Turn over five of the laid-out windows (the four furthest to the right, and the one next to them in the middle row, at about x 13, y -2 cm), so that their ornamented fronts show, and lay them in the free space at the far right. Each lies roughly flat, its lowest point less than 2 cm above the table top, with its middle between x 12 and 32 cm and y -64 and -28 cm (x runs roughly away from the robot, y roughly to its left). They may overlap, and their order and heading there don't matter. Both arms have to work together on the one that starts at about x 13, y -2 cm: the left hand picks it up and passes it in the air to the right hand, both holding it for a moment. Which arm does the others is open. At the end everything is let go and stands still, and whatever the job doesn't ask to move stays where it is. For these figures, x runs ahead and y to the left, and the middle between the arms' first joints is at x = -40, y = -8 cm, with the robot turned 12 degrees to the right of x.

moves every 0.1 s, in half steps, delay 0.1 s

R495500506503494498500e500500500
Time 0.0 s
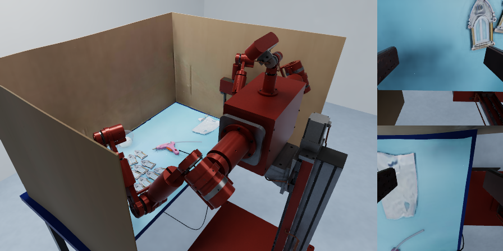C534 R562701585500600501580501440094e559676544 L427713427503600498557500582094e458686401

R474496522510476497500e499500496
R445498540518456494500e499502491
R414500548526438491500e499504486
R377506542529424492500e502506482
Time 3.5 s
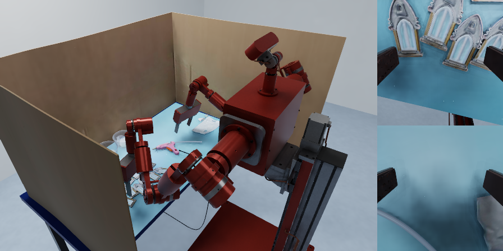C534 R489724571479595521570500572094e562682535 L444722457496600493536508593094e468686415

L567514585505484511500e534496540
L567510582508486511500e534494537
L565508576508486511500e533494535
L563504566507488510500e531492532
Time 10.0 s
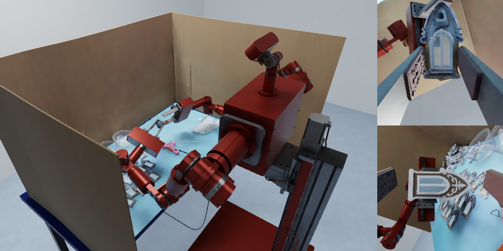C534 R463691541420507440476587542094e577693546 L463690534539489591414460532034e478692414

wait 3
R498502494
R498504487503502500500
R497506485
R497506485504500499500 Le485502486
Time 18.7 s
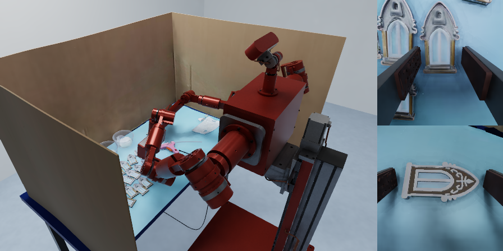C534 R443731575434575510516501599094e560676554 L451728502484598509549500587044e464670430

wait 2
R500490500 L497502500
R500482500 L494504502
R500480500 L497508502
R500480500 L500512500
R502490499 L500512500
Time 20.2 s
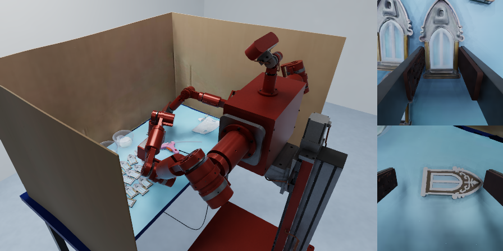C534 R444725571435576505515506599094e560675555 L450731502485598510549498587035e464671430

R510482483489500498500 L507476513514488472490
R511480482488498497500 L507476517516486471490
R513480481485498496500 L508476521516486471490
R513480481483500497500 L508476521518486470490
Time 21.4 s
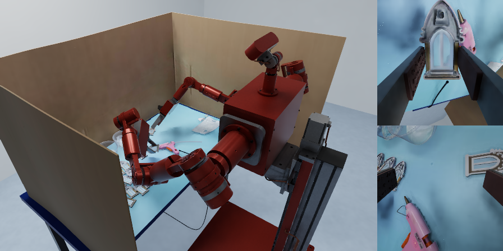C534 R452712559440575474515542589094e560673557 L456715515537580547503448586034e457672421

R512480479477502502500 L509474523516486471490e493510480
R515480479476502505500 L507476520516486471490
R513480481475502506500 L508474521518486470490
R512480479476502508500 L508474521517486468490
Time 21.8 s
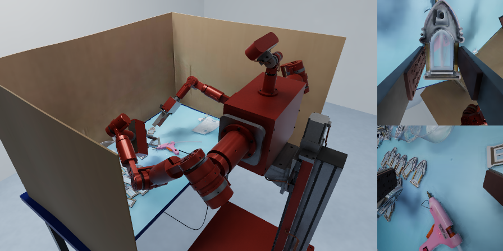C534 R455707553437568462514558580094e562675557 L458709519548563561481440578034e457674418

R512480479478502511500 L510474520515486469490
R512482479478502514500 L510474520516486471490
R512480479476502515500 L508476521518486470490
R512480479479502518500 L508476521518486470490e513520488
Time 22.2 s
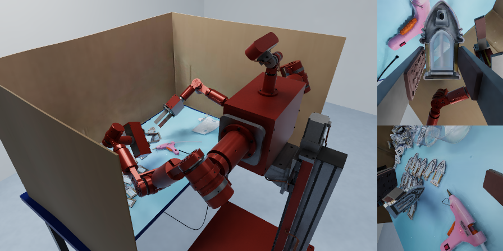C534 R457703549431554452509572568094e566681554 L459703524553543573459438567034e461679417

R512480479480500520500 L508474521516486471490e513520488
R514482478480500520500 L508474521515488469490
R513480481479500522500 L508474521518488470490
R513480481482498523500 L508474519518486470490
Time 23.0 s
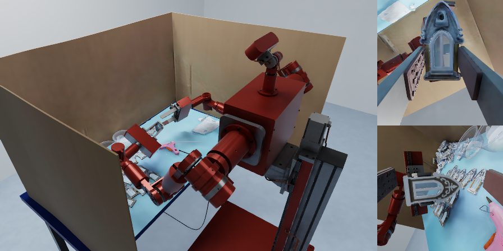C534 R462693542420515441482586547094e574691545 L462691533545499589421452539034e473689415

R506488491493498510500e513508501 L500484507510490480490
R502494496496500505500e511508505 L500492503506496491490
hold
hold
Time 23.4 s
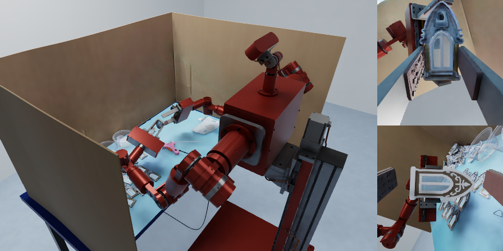C534 R463691539420507440475587542094e576693543 L463690534540489591414460532034e477692414

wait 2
R498506494502500499500
R496510491503502498500
R493510487
R491508484
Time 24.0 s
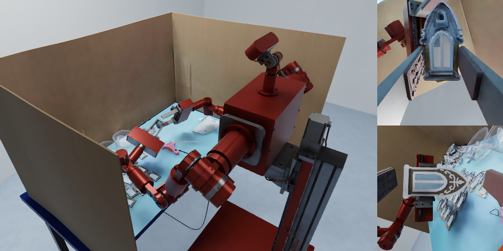C534 R462692539420508441477587544094e576693543 L463690534539489591414460532034e476691414

R493504487 Le484502485
R496504491 Le482502481
R496502495500500500476
R498500497500500500476e507504510
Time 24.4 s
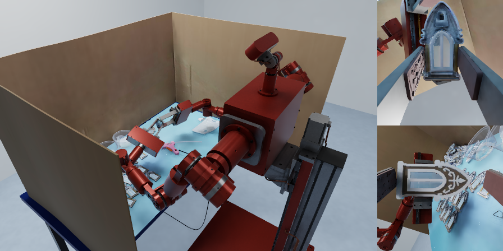C534 R461693537419508441477587544087e576693541 L462689534539488591414460532034e475691413

R499500498500500500490e508504511
R500500500500500500492
R500502500502500499492 L500500500499500498514
R501502502500500500492 L502500499499500498510
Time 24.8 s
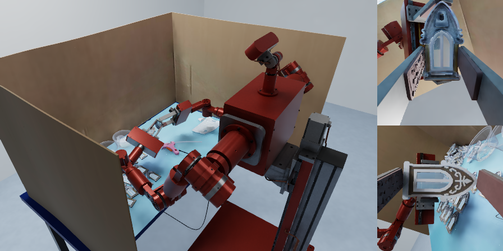C534 R460692536419508441476587544079e577694542 L462690534539489591414459531034e474691412

R504498505 L499502496e484500485
R504496509 L494504492e482500481
R502504516505504496490 L493510487497502507500
R501510522510506493490 L494514485495506511500
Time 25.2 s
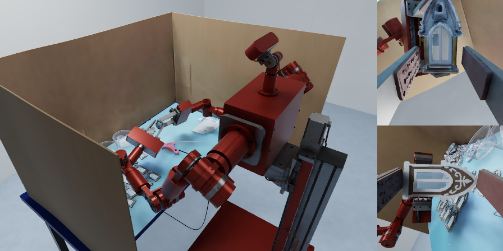C534 R461693537419509441478587544079e577694543 L462689533540488591414460532045e472691410

R500514524513508488490 L494516485492508516500
R500516524517512485490 L494516485490508520500
R500514524517512485490e516508515 L493516483488510521500
R502516523515510487490e512504521 L493516483488510521500
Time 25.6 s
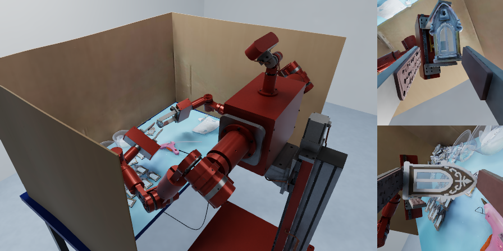C534 R461696542417522449489584554079e579695544 L460693530546499589422451539045e466688408

R502516526515510487490 L492516486488510521500
R500514524515512487490 L494516485488510521500
R500514524515512487490 L494516485490510520500
R502514526515510487490 L493518483490510520500
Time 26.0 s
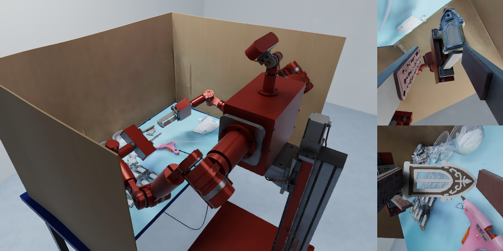C534 R462700546416535458501579562079e581695547 L459695527551513585433444548045e460684408

R502514526515510487490 L491514484489510523500
R500514524513510488490 L492516486489510523500
R500514524513510488490 L494516485488510521500
R500514524513510488490 L493516483488510521500
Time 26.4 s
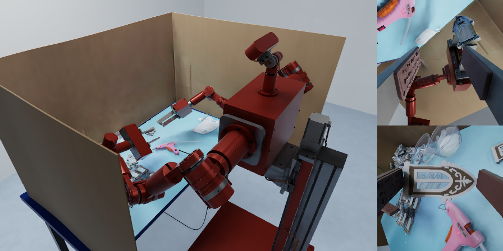C534 R462703553418548470516570570079e580694549 L458700523554530579448438559045e454678408

R500512524513508488490 L491516484490510520500
R500512524513508488490 L492516486490508520500
R500512524515510489490 L494516485488508521500
R502512523513510491490 L493518483488510521500
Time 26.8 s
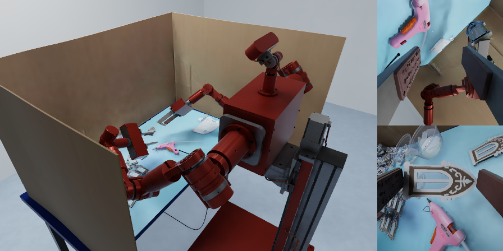C534 R462706557421557479525562574079e578693550 L456703520554542573461436566045e451674408

R502514523512508489490 L493516483490510520500
R500514524512508489490 L494516485490510520500
R500512524512508489490 L491516484489510523500
R500512524512508489490 L491514484489510523500
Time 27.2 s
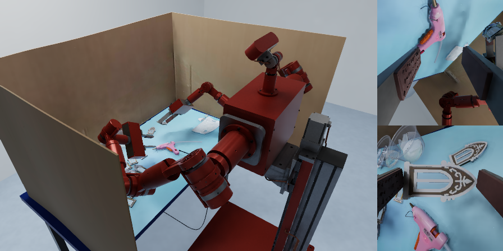C534 R463709564425566493537550578079e576691552 L455707516551558563479437575045e447669409

R499512523510508490490 L493516483488510521500
R501512522510508490490 L494516485490510520500
R502512523511508492490 L492516486490510520500
R500512524511506492490 L491516484488508521500
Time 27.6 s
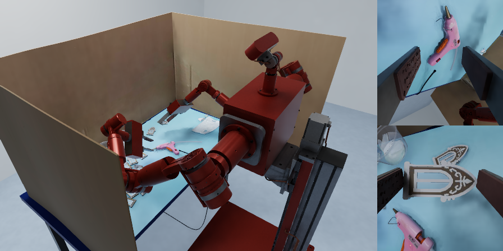C534 R463711570431572503545541579079e573689553 L453710513545571554495442581045e445665411

R499514523510506490490 L491516484489508523500
R499512523510508490490 L494518485491510521500
R502512523509508491490 L494518485490510520500
R500512524510506493490 L492516486488510521500
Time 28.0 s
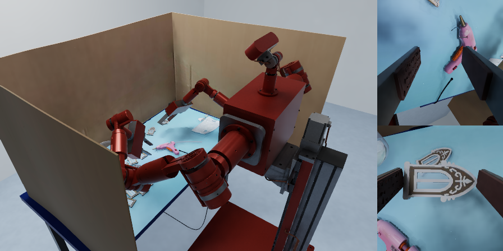C534 R463714575436576512552531579079e571687553 L451714509536582545511449585045e444662412

R499514523510506493490 L492516486488510521500
R501514522509506491490 L494516485490510520500
R501512522509506491490 L494516485490510520500
R500512524510506493490 L492516486489510523500
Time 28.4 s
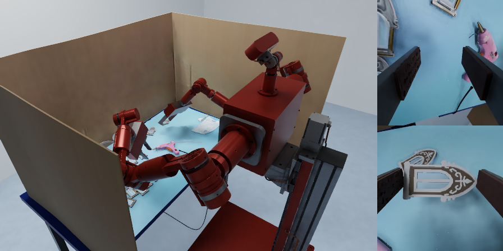C534 R463717579441579519557523579079e569685554 L449717506527589536523458588045e444660414

R500514524510506493490 L494516485491510521500e515512514
R501514522507506493490 L494518485490510520500e519520516
R501514522507506493490 L495520486488508521500
R499514523508506494490 L493518487490510520500
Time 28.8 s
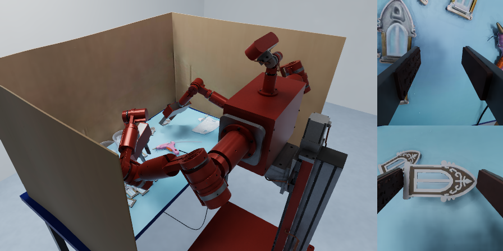C534 R464721584448581527562515577079e566683554 L447721503515595527536469588045e446661417

R499514523508504494490 L495518486490510520500
R501514522508504494490 L495518486491510521500e527526517
R501516522506504495490 L495518489491510521500e534534520
R500516520505504494490 L497520490490508520500
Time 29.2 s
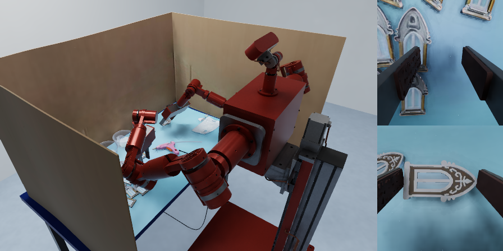C534 R464724589453582534566507575079e564680554 L445725499498598518548485587045e450663421

R500518520505506494490 L497520490490510520500
R498518518506504495490 L496520488488510521500e532526517
R501516512 L499518491494506512500e533534511
R500516507 L503518498
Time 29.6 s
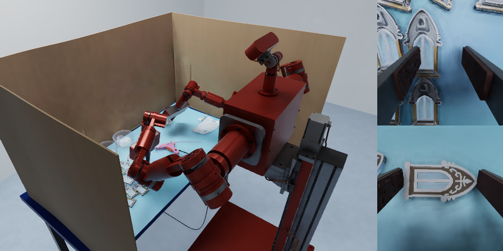C534 R464728593458582538568501573079e562678554 L444729497485598511555499583045e455667424

R499512506 L502514499
R500508503 L502510499
R500504500500500500516 L506506508e523516511
R500500500500500500516 L511504515e528514519
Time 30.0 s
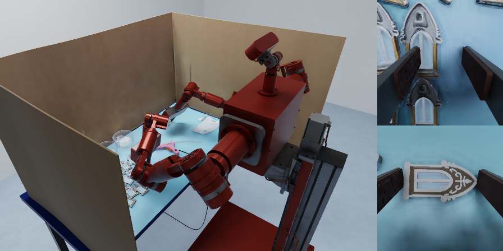C534 R464730594458582539568501573083e562678554 L444730497484598511556500583045e457670424

R501500502500500500507 L515504517
L515502517
L511502512
R500494500 L506496505
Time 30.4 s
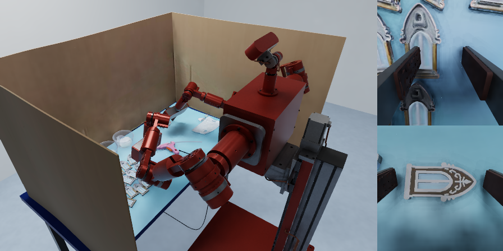C534 R464730594458582539568501573094e562678554 L445730499483598510555501583045e461671427

R500488500 L504492502
R504478499 L494480482
R509472496 L485472462
R505484496 L488484474e495512484
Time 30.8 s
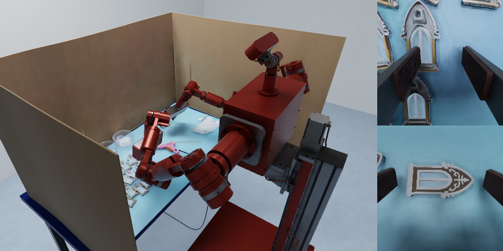C534 R465727593458582539568500573094e562678554 L446727498484598511556500583045e460671426

L498498494e506508498
hold
hold
hold
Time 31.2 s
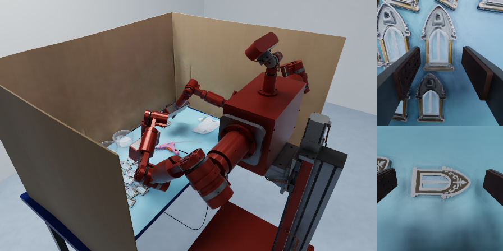C534 R464725593457582539568501573094e562678555 L444726495484598511555500583045e459672424

R500500497 L499508498
R501500494 L496514498
R500500493 L496516498
R500500493498500501500 L496516498500502500500
R500500493496498501500 L499514498
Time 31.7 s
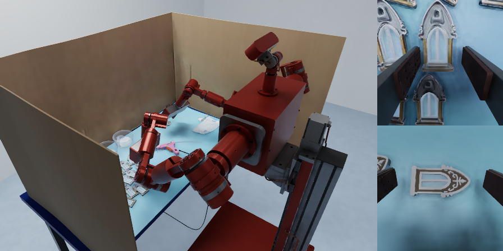C534 R465725593458582539568500573094e562678555 L444728495485598511556500583045e459673424

R500500493 L500514500
R500498493 L501514502
R500500493497500500500 L500510500
R500500493 L500506500500500500481
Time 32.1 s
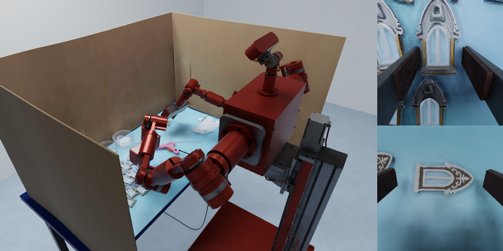C534 R465725591457582537568502574094e562678554 L444731495485598511556500583045e460674423

R500500493498498501500 L502504499500500500481
R500500493496498501500 L501502502500500500491
R501500492 L501500502500500500492e510506503
R501492484493496500500 L502490499502498496492e506504501
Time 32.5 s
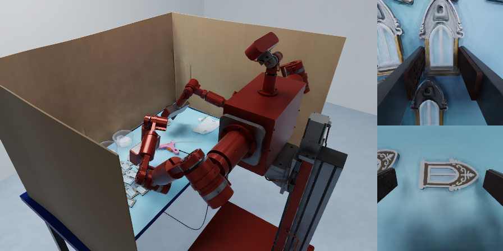C534 R465725589457583534567504574094e563678554 L444732495484598511556500583034e460674423

R498486477488494501500 L502484499503498493490
R500482476488494501500 L504480509508492484490
R500480476488494501500 L508476514514486472490
R498482474487494502500 L512474521515486469490
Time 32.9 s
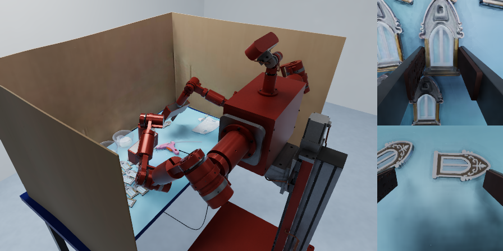C534 R465723584455586525563510577094e562678555 L444729496493599514552491585034e460674423

R498482470482494503500 L514476527515484469490
R499480468481494504500 L514476527516484471490e484488492
R500480470482492503500 L514474527518486470490e482488489
R500482470481492504500 L512474526517486468490
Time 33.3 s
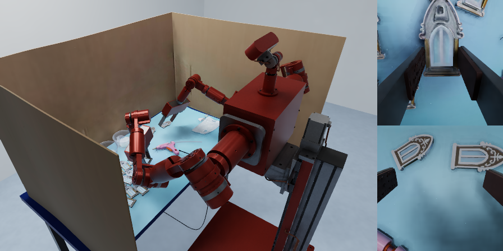C534 R465719578453587514560520577094e562677555 L447724501511596524539473588034e458672422

R498480470479494505500 L514474527515484469490
R498480470479494505500 L514474527515484469490
R499482468480494507500 L514476527515486469490
R500480470480494510500 L514474527515486469490
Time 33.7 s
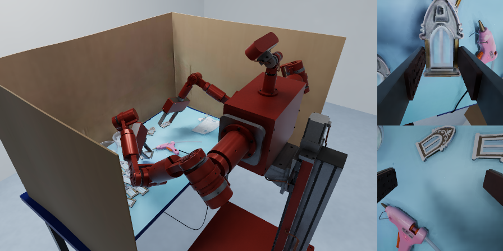C534 R464714570449586496554536576094e562677556 L450718507531586539518454587034e456671420

R500482470478494511500 L514474527515484469490e493504487
R499482468478494514500 L513474528517484468490e494506485
R499480468479494515500 L512474526517486468490
R500480470480494517500 L513474525515486469490
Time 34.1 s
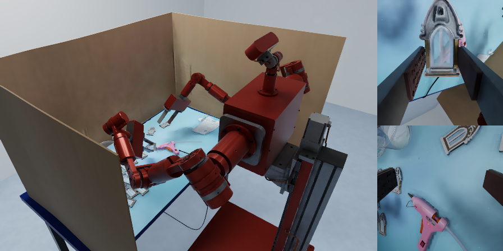C534 R464709564441578480546553571094e564679556 L454711513545571553496442581034e456672419

R498482470480494517500 L513476525515484469490
R499482468481494518500 L512476526515484469490
R499480468484494522500 L514474527515486469490
R499482468482492523500 L514472527515486469490
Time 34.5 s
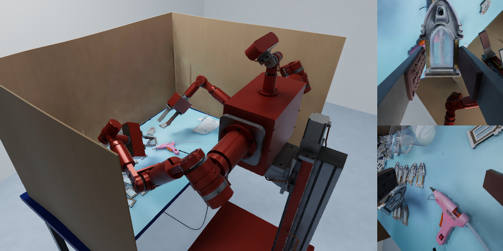C534 R463705557433566466534568565094e568684554 L455706518553553566473436572034e458676418

R500482470483492525500 L512474526515484469490e513524488
R500480470484492526500 L512476526517484468490e515526487
R500480470484492526500 L514476527517486468490
R499480468486492528500 L513474525515486469490
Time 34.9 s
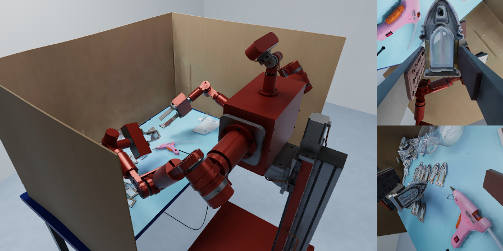C534 R463700551424547455516580558094e573689550 L458700524555532578450438560034e463681417

R499480468486492528500 L513474525515484469490
R499480471486492528500 L510476525515484469490
R499478471487490527500 L512476523515486469490e529524492
R500480473490490524500 L510476520515486469490e526526488
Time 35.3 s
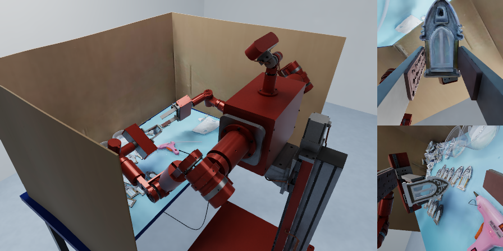C534 R463696545419525446494587550094e576692545 L461695530550510586430445546034e470686417

R501480477492492523500 L507478517515484469490
R500484483493494517500 L508480514513488473490
R499488488494494512500 L505486511509492479490
R501494494497496507500e504502509 L502492506505494489490e506508491
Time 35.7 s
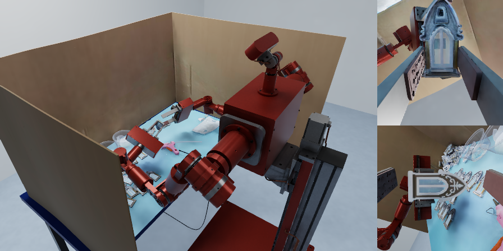C534 R463692541419510442479587545094e576693543 L463691533542493590417456535034e477691416

Re507504507 Le493506487
hold
hold
hold
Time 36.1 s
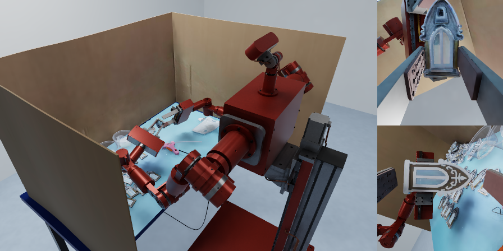C534 R463692539421507439475587542094e576693544 L463689534539488591414460532034e478692415

hold
hold
R495498496502502499500
R491498491505502496500
R492502486
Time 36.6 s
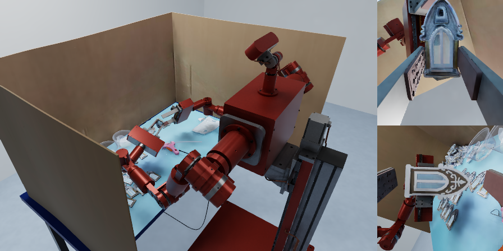C534 R463692539420508440476587543094e576693544 L463689534539488591414460532034e478692415

R491504484 Le482500486
R493504487 Le478498484
R496504491
R498502494500500500476
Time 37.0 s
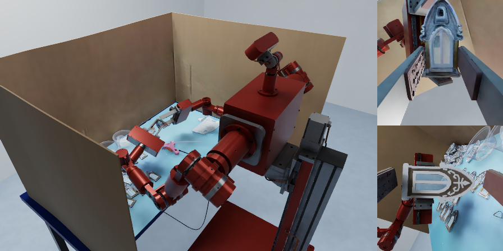C534 R461692537420509441477587544094e576693542 L463689534539488591414460532034e476692413

R499500498500500500476e507504510
R499500498500500500491e508504511
R500500500500500500492 Le486498491
R500500500500500500492 Le487498492
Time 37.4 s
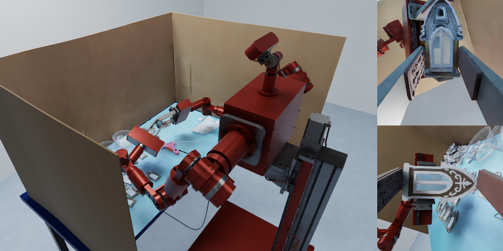C534 R461692537420509441477586545079e577693543 L462689534539488591414460531034e475692413

R500500500500500500492
hold
hold
hold
hold
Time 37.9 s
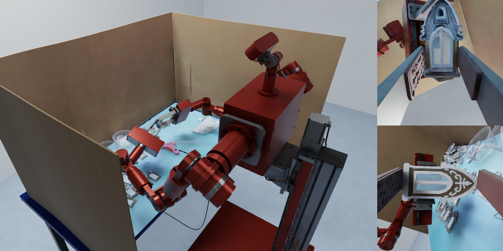C534 R460692537420509441477586545079e577693543 L462689534539488591414460531034e474692412

L499500498500500500514
L499500498500500500509
R504500505 L496502495
R504498509 L496504491
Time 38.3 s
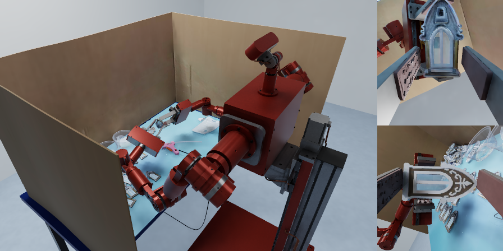C534 R461692537420509441477586545079e577693544 L462689534539488591414460531044e474692411

R501506514508500497490 L493512490497504507500
R497514520515502494490 L489518491493508515500e457478492
R495518521520502490490 L485516493490510524500e447470492
R494518519523502488490 L485518493488510528500
